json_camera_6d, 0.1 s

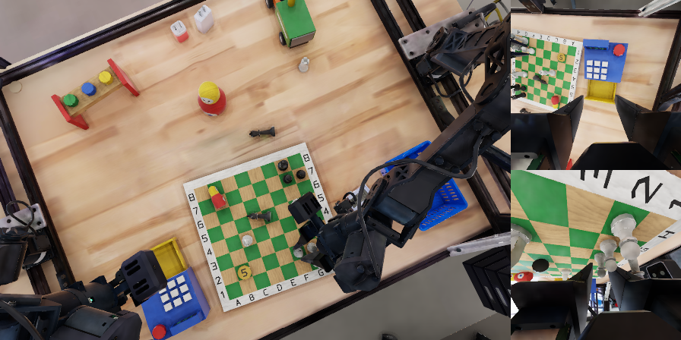R 92 164 652, -54 45 71, 55 83 -10, 21. L -198 194 529, 23 15 96, -83 55 11, 47. Camera 704, 0 -11 -99
{"right": {"position": [0.092, 0.164, 0.652], "rotation": [0.635, -0.334, 0.697, 0.549, 0.829, -0.103], "gripper": 0.021}, "left": {"position": [-0.198, 0.194, 0.529], "rotation": [0.509, 0.823, -0.252, -0.830, 0.547, 0.111], "gripper": 0.047}}

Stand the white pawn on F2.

{"right": {"position": [0.092, 0.163, 0.642], "rotation": [0.631, -0.323, 0.705, 0.547, 0.830, -0.109], "gripper": 0.022}, "left": {"position": [-0.165, 0.195, 0.537], "rotation": [0.467, 0.857, -0.216, -0.864, 0.495, 0.098], "gripper": 0.049}}
